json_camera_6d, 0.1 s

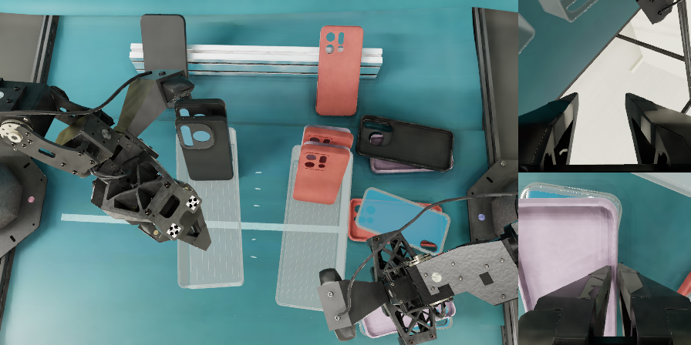R 200 178 718, 4 28 96, -25 -93 28, 2. L -76 66 515, 59 56 58, 61 17 -78, 33. Camera 790, -2 -28 -96
{"right": {"position": [0.200, 0.178, 0.718], "rotation": [-0.968, 0.248, -0.036, -0.247, -0.927, 0.282], "gripper": 0.002}, "left": {"position": [-0.076, 0.066, 0.515], "rotation": [0.532, -0.812, 0.238, 0.608, 0.171, -0.775], "gripper": 0.033}}

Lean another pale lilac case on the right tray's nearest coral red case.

{"right": {"position": [0.185, 0.169, 0.677], "rotation": [-0.953, 0.297, -0.059, -0.302, -0.920, 0.249], "gripper": 0.000}, "left": {"position": [-0.074, 0.066, 0.507], "rotation": [0.532, -0.815, 0.232, 0.596, 0.165, -0.786], "gripper": 0.034}}
